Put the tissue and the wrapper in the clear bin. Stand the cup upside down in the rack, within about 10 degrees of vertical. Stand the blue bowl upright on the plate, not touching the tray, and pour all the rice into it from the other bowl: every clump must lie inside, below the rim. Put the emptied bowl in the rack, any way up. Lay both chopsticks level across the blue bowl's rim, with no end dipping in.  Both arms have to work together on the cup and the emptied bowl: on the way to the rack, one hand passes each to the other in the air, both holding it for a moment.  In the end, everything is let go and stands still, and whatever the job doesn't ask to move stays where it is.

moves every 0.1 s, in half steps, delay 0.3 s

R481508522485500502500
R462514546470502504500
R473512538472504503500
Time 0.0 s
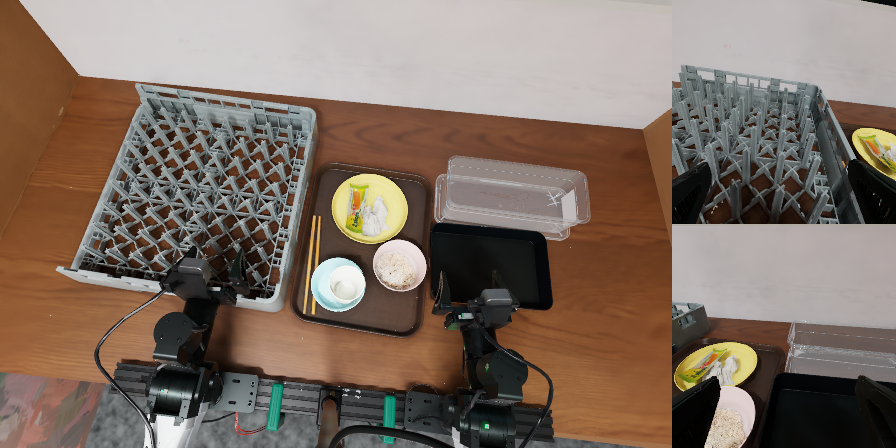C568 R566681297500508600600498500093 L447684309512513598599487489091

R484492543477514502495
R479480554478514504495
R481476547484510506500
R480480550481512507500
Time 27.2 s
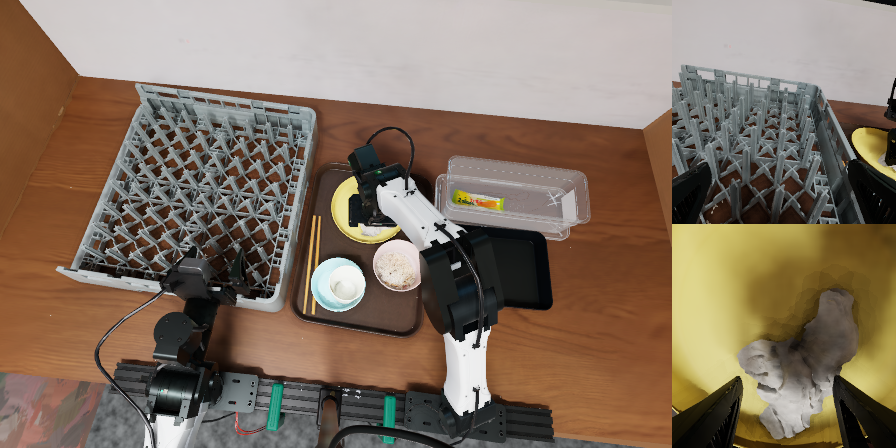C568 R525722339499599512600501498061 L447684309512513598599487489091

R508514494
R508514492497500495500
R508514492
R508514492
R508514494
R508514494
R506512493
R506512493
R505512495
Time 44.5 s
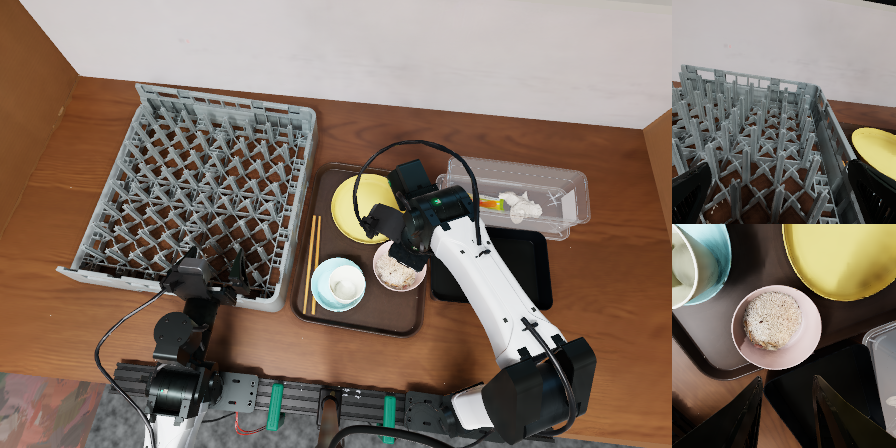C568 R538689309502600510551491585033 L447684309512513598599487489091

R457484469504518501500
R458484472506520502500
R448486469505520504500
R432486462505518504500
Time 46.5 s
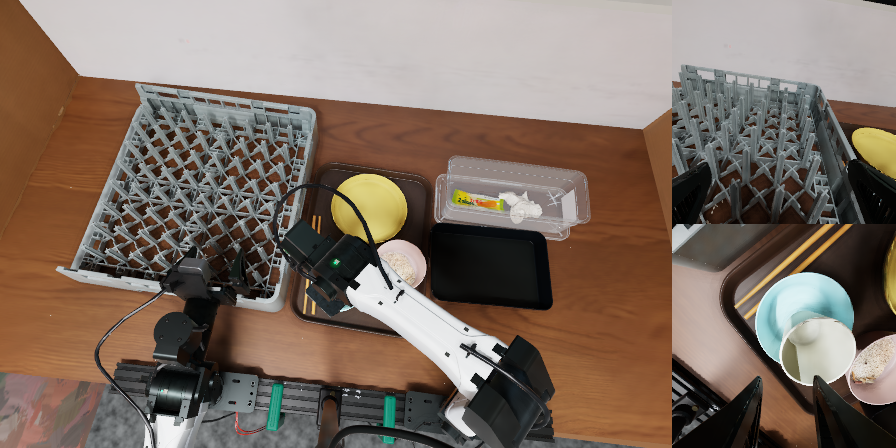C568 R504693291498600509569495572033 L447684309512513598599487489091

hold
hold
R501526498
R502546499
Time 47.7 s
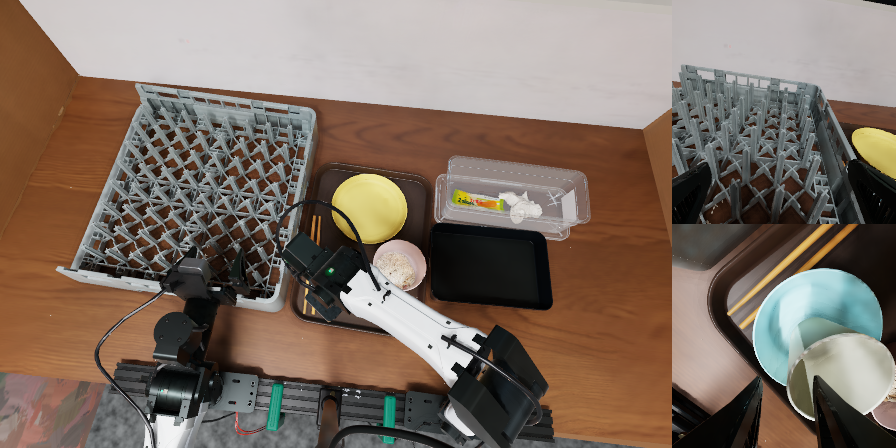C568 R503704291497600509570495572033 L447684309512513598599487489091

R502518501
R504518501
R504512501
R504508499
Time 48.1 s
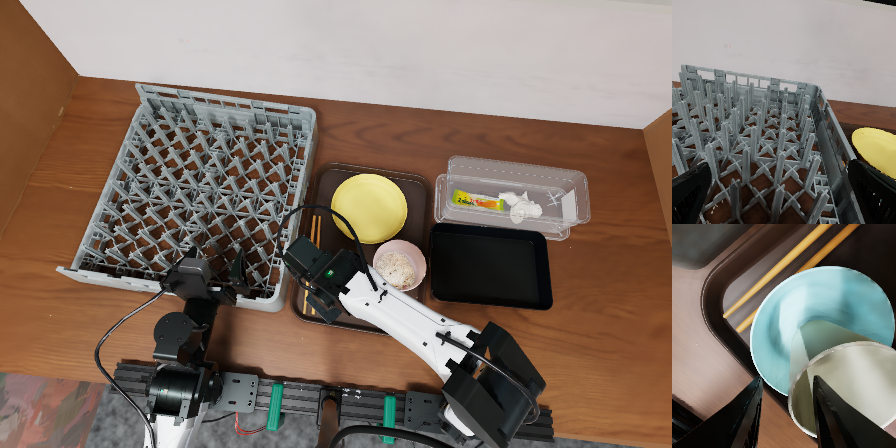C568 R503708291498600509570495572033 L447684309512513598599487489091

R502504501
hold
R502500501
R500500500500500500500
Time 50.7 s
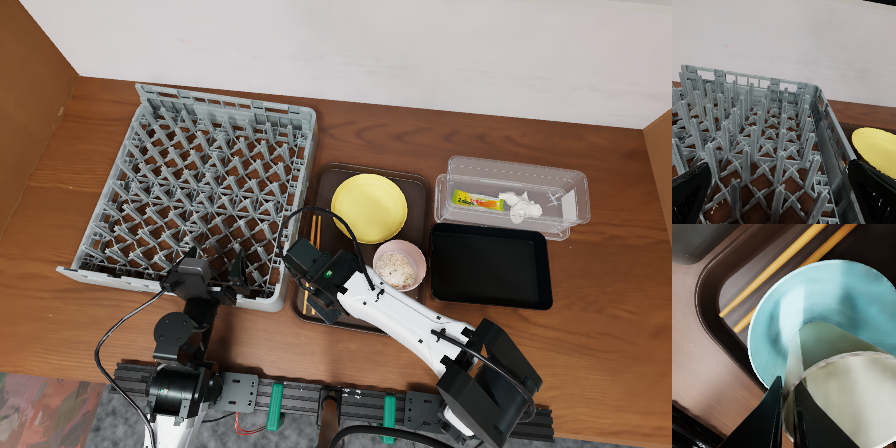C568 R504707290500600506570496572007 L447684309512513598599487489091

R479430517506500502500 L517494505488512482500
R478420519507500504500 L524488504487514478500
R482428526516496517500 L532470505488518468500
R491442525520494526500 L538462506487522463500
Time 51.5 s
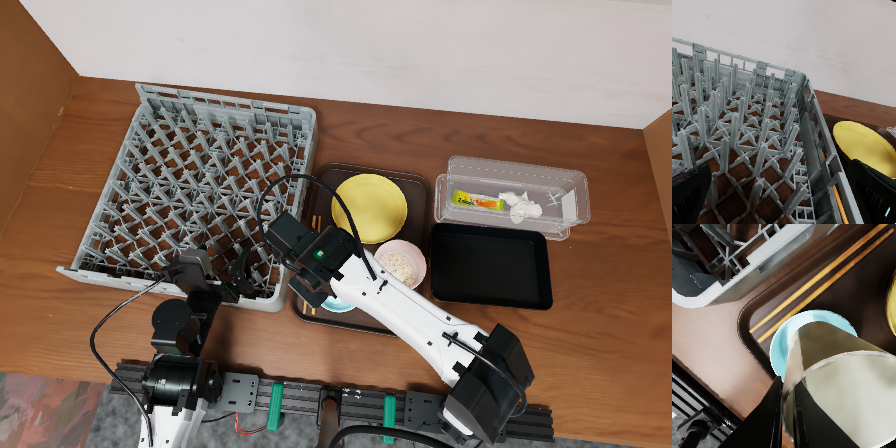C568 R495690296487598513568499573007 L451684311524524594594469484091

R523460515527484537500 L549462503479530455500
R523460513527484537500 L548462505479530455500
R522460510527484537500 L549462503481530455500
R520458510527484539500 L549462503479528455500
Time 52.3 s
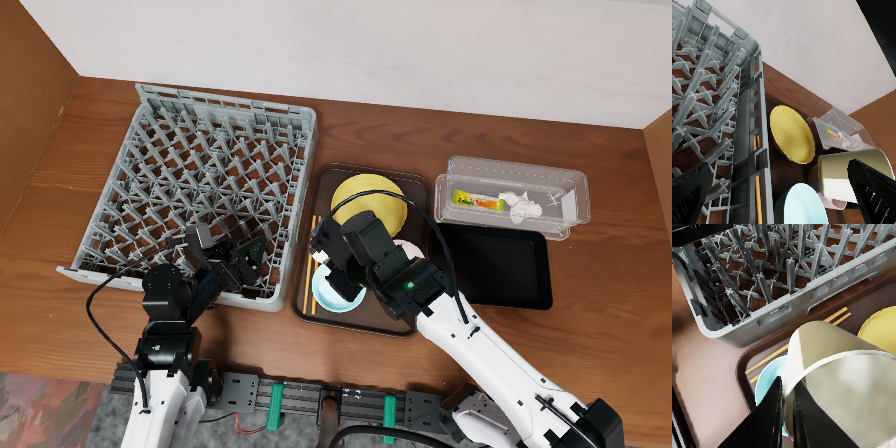C568 R501680303444575536560506580007 L464680314557528577567429476091

R516460502526482540500 L543464502475528454500
R514460502526482540500 L541464501475528456500
R515460500524482540500 L542466499473528455500
R515460498524482540500 L544466500471530457500
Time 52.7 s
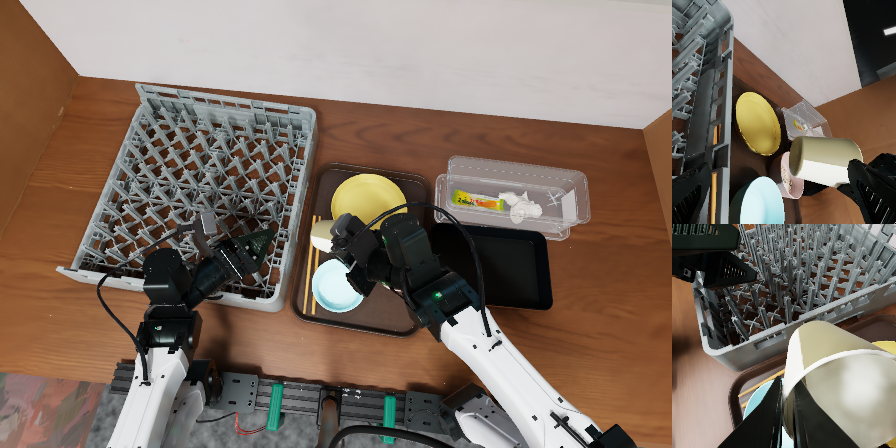C568 R503676307428555542553507584007 L470677315571522567547414478091

R516460496524482540500 L544470500469530456500
R516464496520482539500 L544470498469532456500
R511480491507486527500 L533480495474524468500
R510494494500488523500 L529486493471522471500
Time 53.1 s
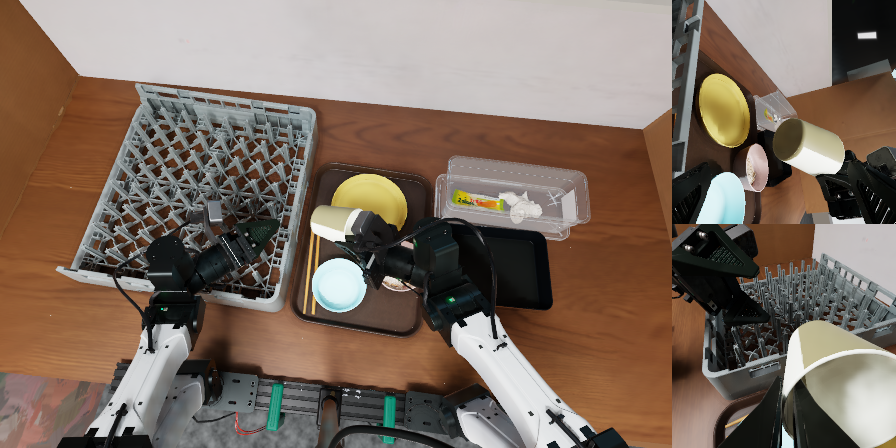C568 R505670310415529544546502589007 L475674317582512556525405484091

R511492499504490524500 L528482495476520475500
R515490504504492524500 L528488497474520474500
R512502501494496515500 L519492499478516481500
R508506500490498508500 L517492498480514484500
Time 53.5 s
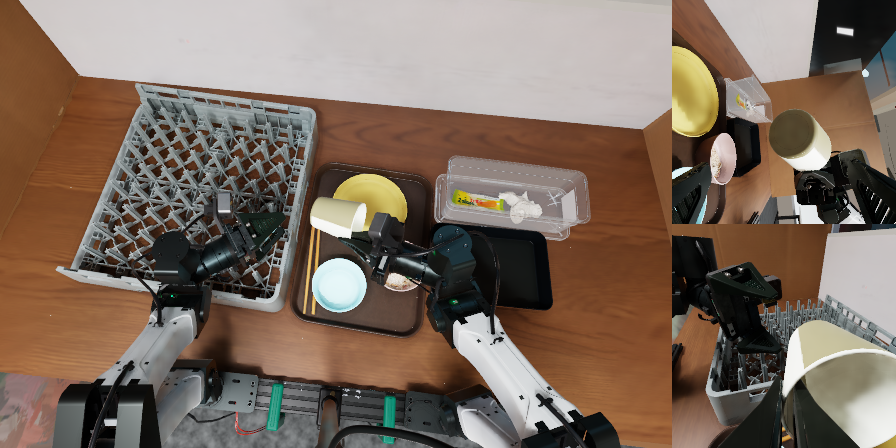C568 R506665311409509540539497592007 L480671318588503547508401491091

R508500502493500504500 L518488501484514483500
R509498505 L520486501484516481500
R509498507 L520490503479516480500
R510498507 L516492502481512484500
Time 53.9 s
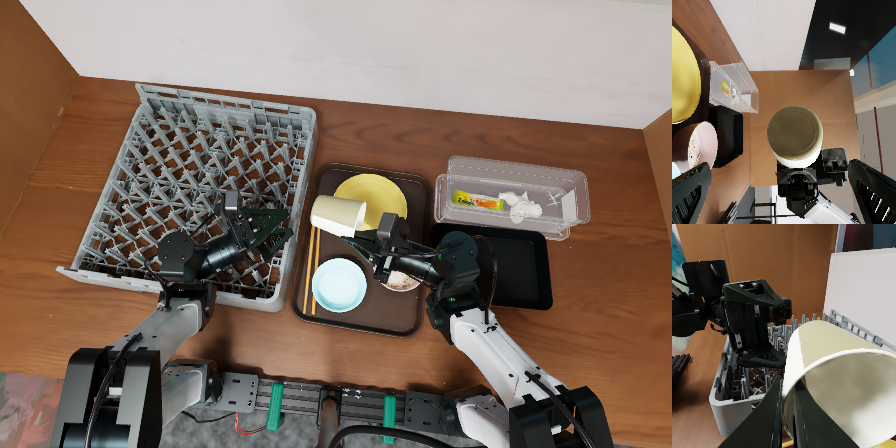C568 R506665310407504536536501593007 L482669318591497541498400497091

R510498509500506500500 L512496503484510491500
R510498509500506500500 L508494502491506495500
R510498509500506500500 L506492502497504497500
R510498509500506500500 L504494501
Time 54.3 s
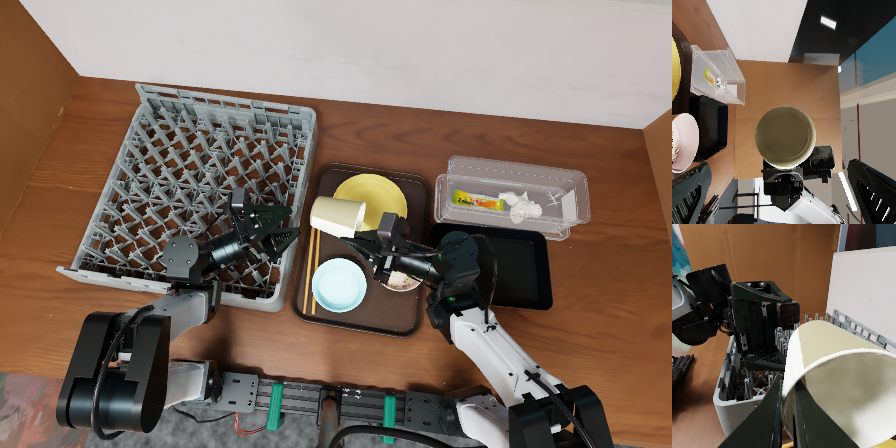C568 R506665310406504535535502594007 L484669318593492537490401505091

R510498509500506500500 L504494501
R510498509500506500500 L504494501
R510498509500506500500 L504496501
R509498507 L504496501
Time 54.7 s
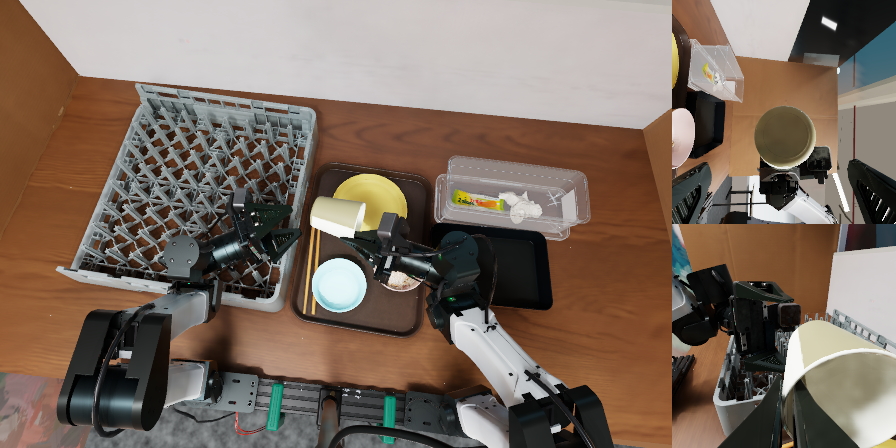C568 R506665310406504535535502594007 L485669318593492536489401506091

R505496505 L504496501
R503496503 L504496501
R503496503 L504496501
R503496503 L503494503
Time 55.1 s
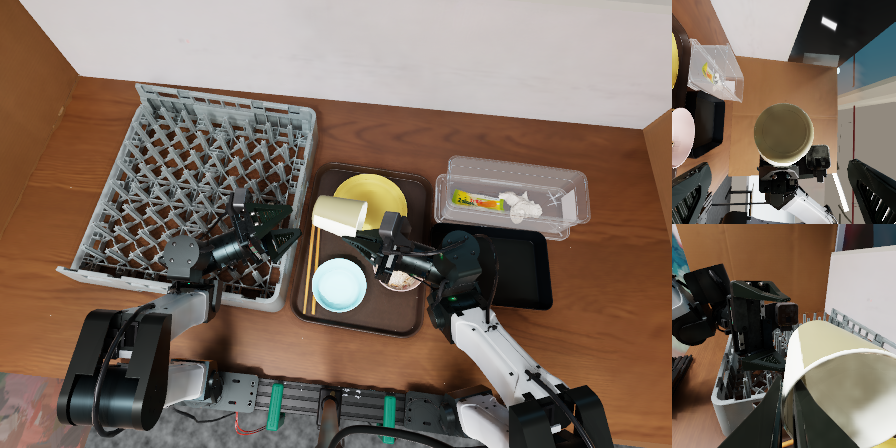C568 R507665310407504536536503593007 L485669318593492536489401507091

R503496503 L501494502
R503496503
R503496503
R503496503
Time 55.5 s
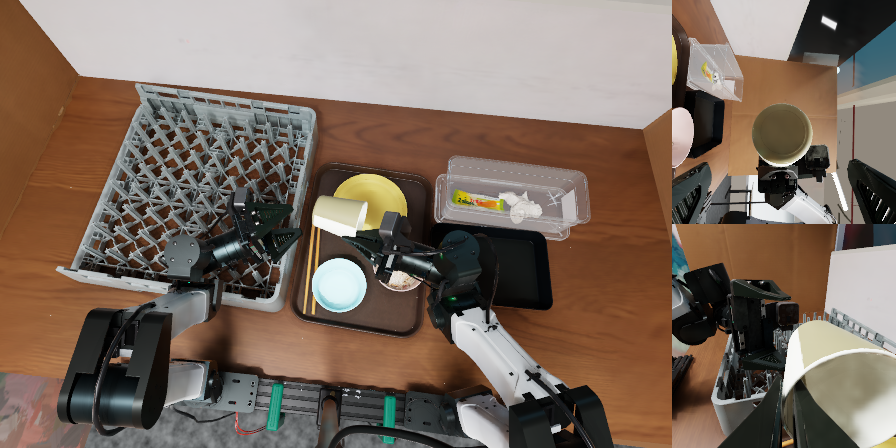C568 R507665310407504536536503593007 L485668318593492536489401506091

R503496503
R501496502
R502496501
R500496500
R500496500
R500496500
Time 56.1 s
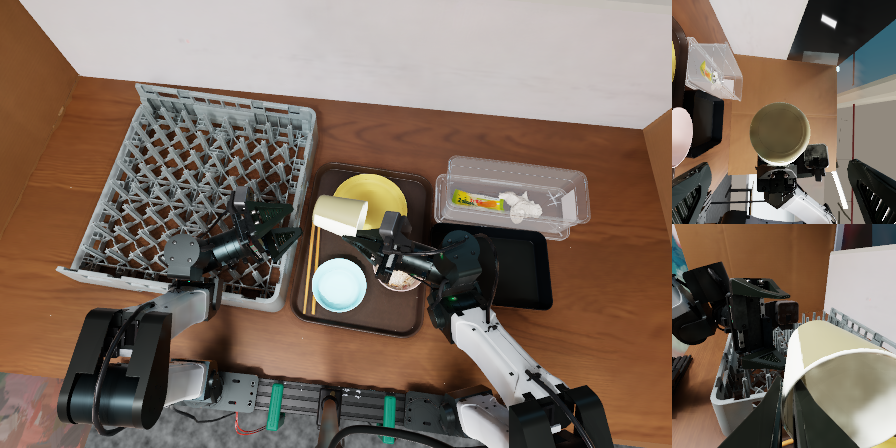C568 R507665311407504537537503593007 L485668318593492535489401506091

R500496500
R500496500
R500496500
R500496500 L525500509501500504495
R501496498 L543500516502498507495
R501496498 L551494518508496508500
L540484521515490506500
L519484520515488504500
L516484519514490502493
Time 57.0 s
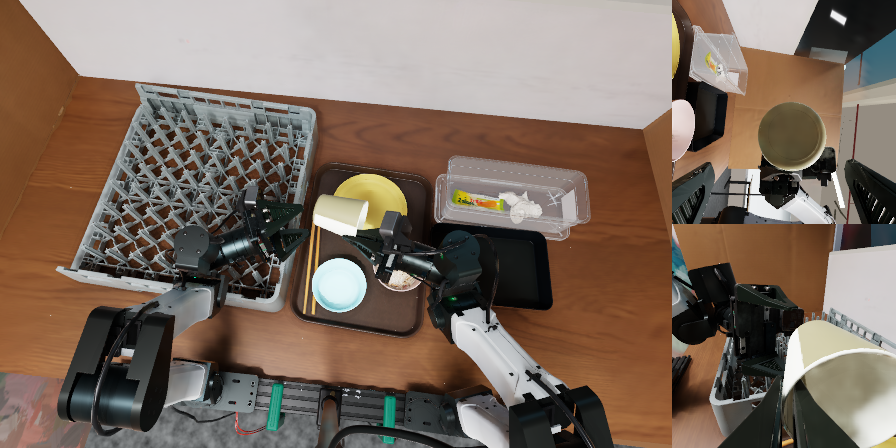C568 R507665311407504537537502593007 L491670319595496531492401512087

L514488516510492501493
L519490516508494502500
L516498517504492501500
L514500516504492501500
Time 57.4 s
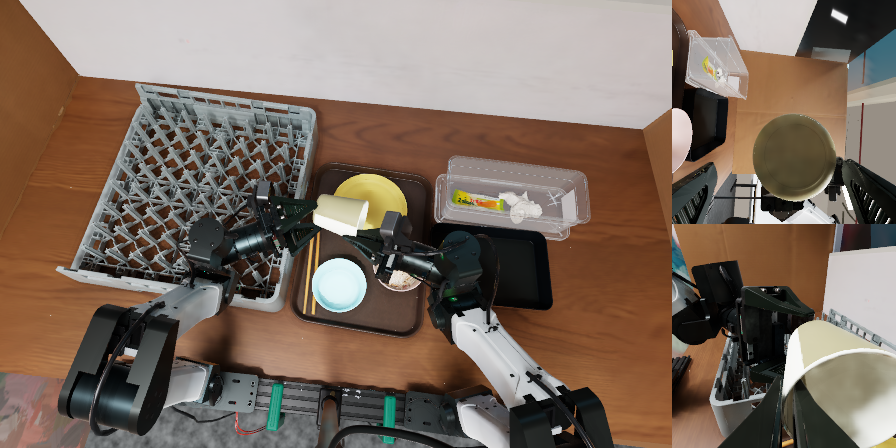C568 R507665311407504537537502593007 L496668320594496533493401507081

L514502516504492501500
L514500516504494501500
L510498515504494501500
L505500512504494501500
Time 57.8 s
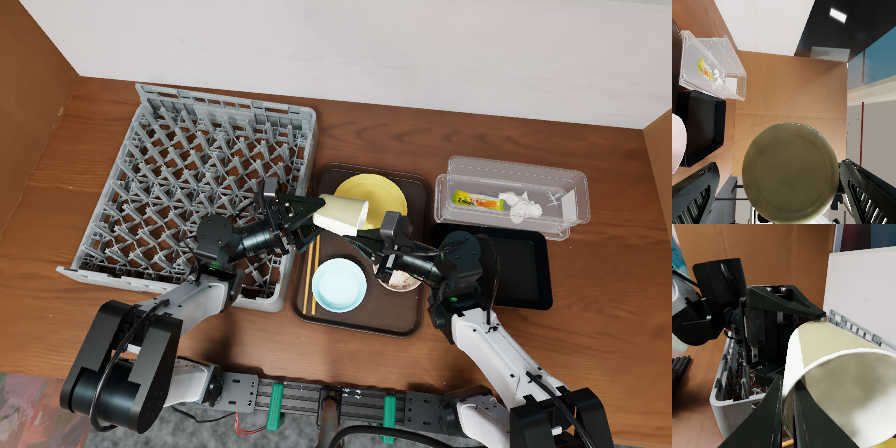C568 R507665311407504537537502593007 L499668322594496533493400507081

L502500509503494503500
L500502508503494503500
L498500506504494501500
L498498506506496502500
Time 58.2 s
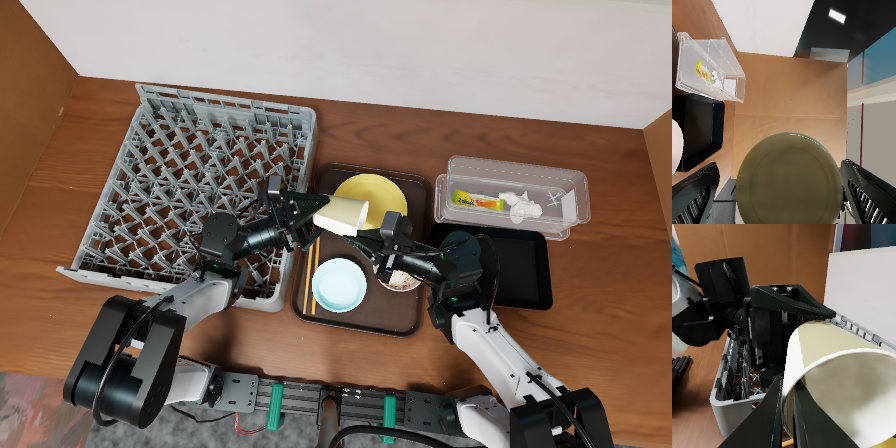C568 R507665310407504537537502593007 L500668323594496534493400507081

L499498504504496501500
L499498504504496501500
L499498504
L499498504504496501500
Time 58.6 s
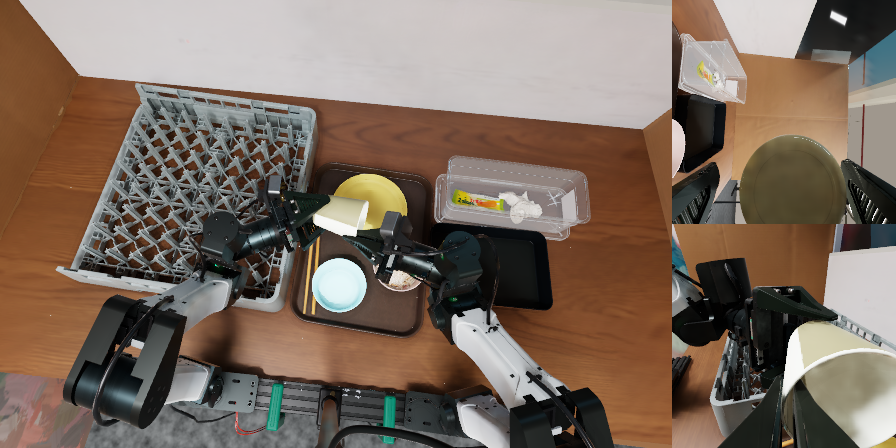C568 R507665310407504537537502593007 L500668323594496534493400507081

L499498504504496501500
L499498504
hold
L500498500502498501495
L500498500502500501495
L500498500502500501490
L500498500502500501490
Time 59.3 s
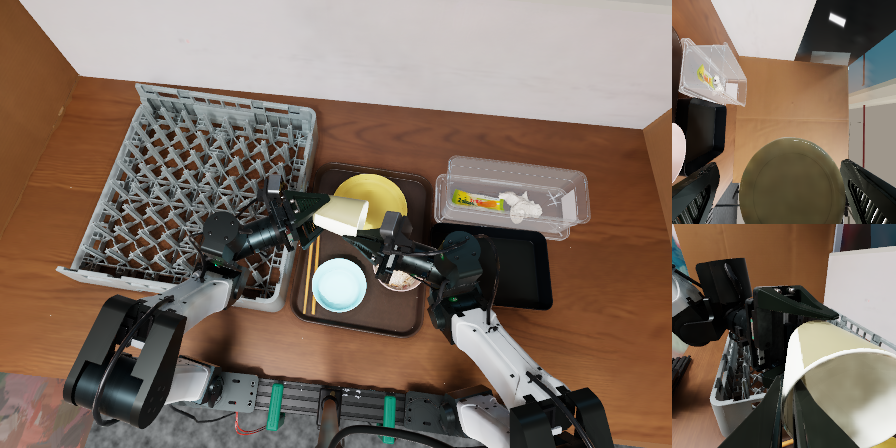C568 R507665310407504537537502593007 L500668324593496536494400506079

L500498500500500500490
L500500500500500500490
R499496502 L501500498500500500490
R499496502 L501502498500500500490
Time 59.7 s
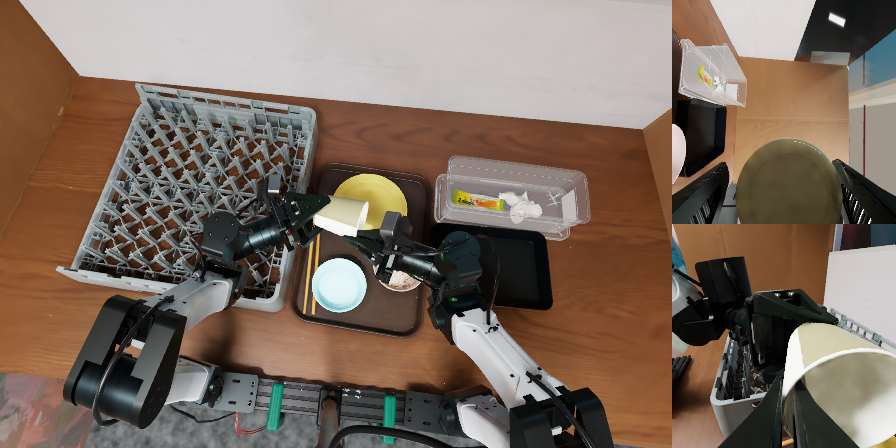C568 R507665310407504537537503593007 L500668324593496536494400505065

R499494502 L501502498500500500495
R499494502 L501502498500500500495
R499494502 L499502498500500500495
R499496502 L499502498500500500505
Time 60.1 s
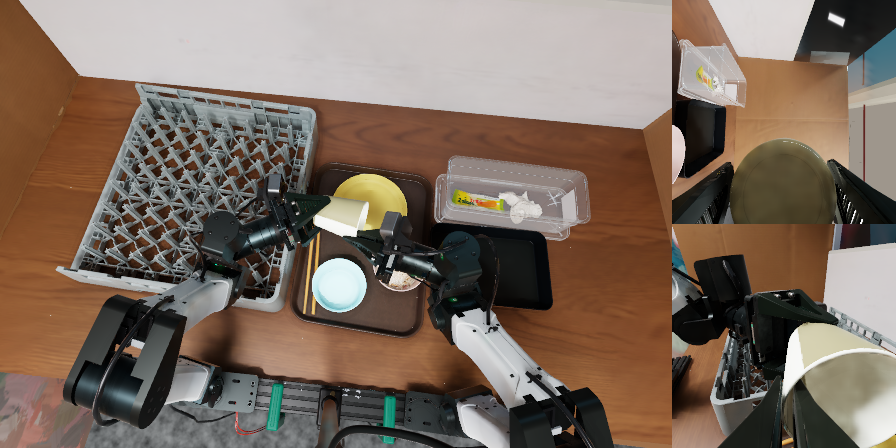C568 R508666310407505537537503593007 L500667324593496536494400505061

R499494502
R499496502
R499496502
R499496502
R499496502
R499496502
R499496502
R499496502
R499496502
R499496502
R499496502
R499496502 L501504498
R499496502
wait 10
R499496502502500501520
R499496502502500501520
R500502500500500500512
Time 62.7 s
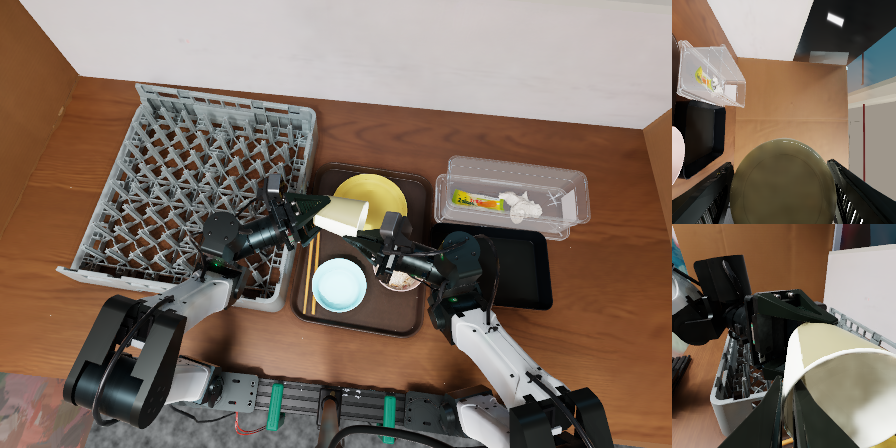C568 R507666310407504537537503593007 L500667324593495536493400504061

R501514496 L499496504
R501514496 L499496504
R501514496 L499496504
R520514489 L478498511
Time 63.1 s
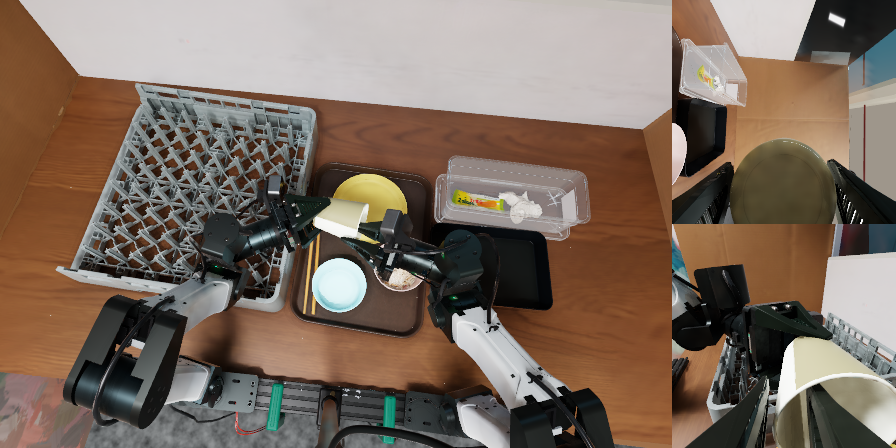C568 R507663311407503537537501593025 L500668323593496536494400505061

R540512482 L455498519
R540520469493498488500 L442502521502500509500
R526538459489496478500 L441504517502502515500
R503544453497492466500 L447492510513504527500
R492536461507492458500 L450468507530506535500
R486532467515492454500 L450452509542506543500
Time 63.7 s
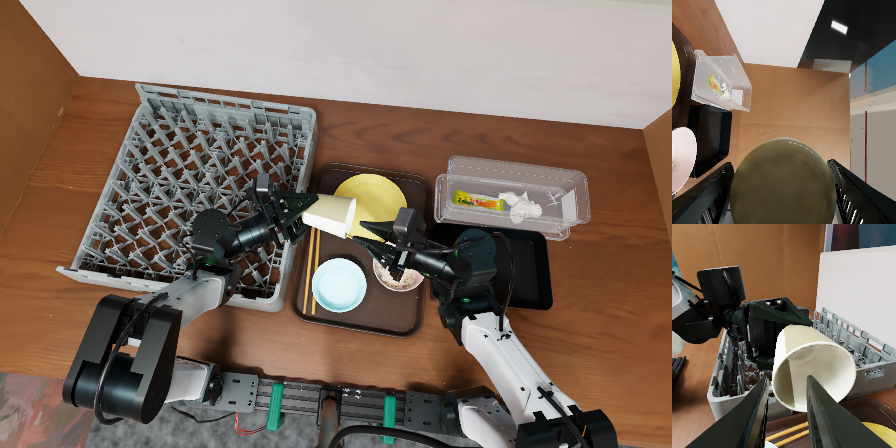C568 R513665309409510540540507591025 L492673326592503539498401513062

R481534470518492451500 L451448511552508545500
R481540472514492448500 L450450517556508547500
R484544475512494447500 L449454521555510548500
R486546475511494447505 L446458522554508552500
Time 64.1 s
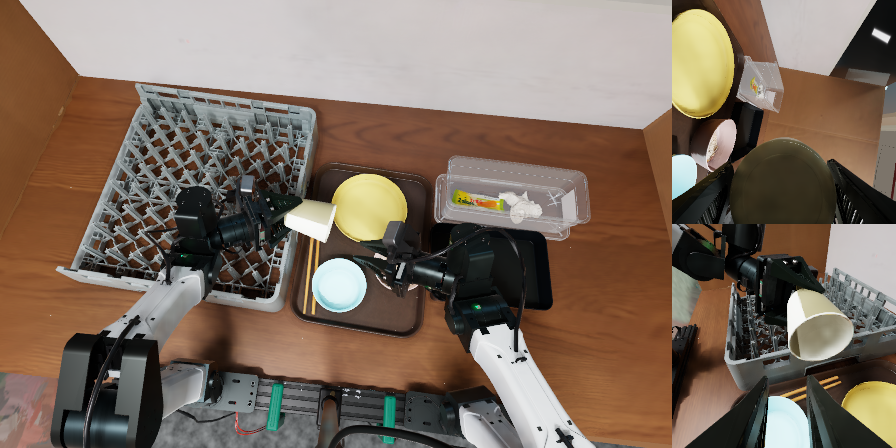C568 R513671303412532535538504592025 L483676326590524537518404519062

R490548476506496448505 L444460528553506554500
R490550476504498447500 L441464532551504556500
R492552477502498447500 L439468533547504555500
R492560475498498446500 L437472532543502555500
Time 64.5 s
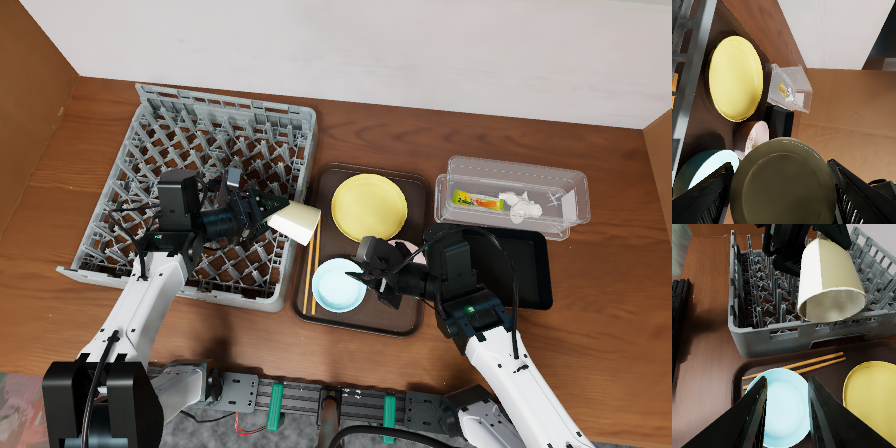C568 R509676297422554532534494594029 L476675326583542536542410509062

R496564478495500445500 L435476532538502556500
R496564476495500445500 L433480531534500557500
R496560476497502445500 L431482533532500557500
R497558474495502445505 L429484530528498556500
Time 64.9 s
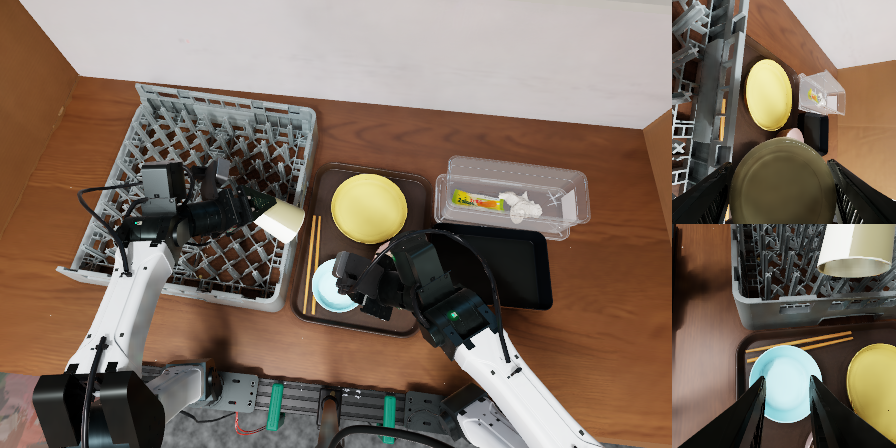C568 R507682292438573529529487595029 L468675328571557541564423496062

R499558475495504445505 L428484528526498557500
R500558477494504446500 L428484528526496557500
R501558475494504446500 L428482528526496557500
R500574485497504460500 L429480524522496554500
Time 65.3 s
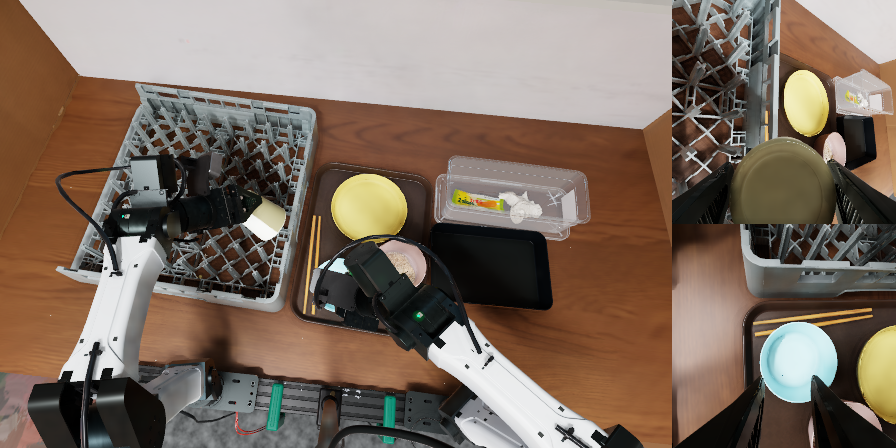C568 R505688288460588526522482596032 L459676330555570546582443489062

R500586494499504473500 L434474521522496550500
R505586495497504481500 L443468519520496541500
R519576483493502481500 L440468521521496543500
R520558479492500483500 L440468521521496545500
